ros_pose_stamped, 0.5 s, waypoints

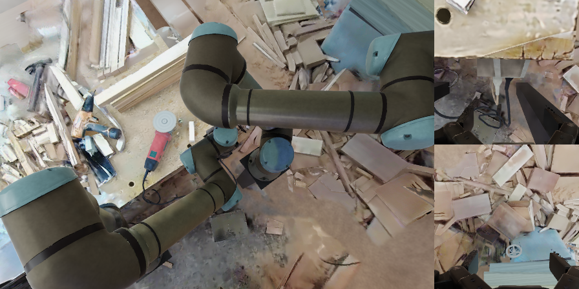R -58 -689 412, 1 -49 -87, 100 0 1, 88. L 138 -175 31, 1 1 -100, 0 -100 -1, 87. Camera -12 -43 967, 21 -15 -97, -58 -82 0
right_pose: {position: {x: -0.0581, y: -0.6891, z: 0.4123}, orientation: {x: 0.687, y: 0.682, z: -0.173, w: 0.182}}
right_gripper: {position: 0.0876}
left_pose: {position: {x: 0.1383, y: -0.1747, z: 0.0311}, orientation: {x: -1.000, y: 0.001, z: -0.003, w: 0.005}}
left_gripper: {position: 0.0868}

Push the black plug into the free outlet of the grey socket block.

finished: true
